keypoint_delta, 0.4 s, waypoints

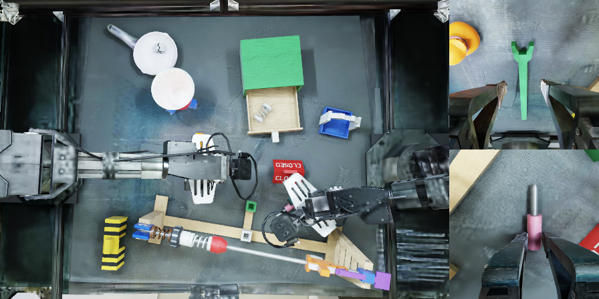R 163 828 -82, -21 97 -14, -58 -1 82, 15. L -106 789 7, -34 94 -1, 2 0 -100, 38. Camera 846, -2 100 7, 100 2 0

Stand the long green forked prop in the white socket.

R500500500492500512508500488 L482542500503501505501501496
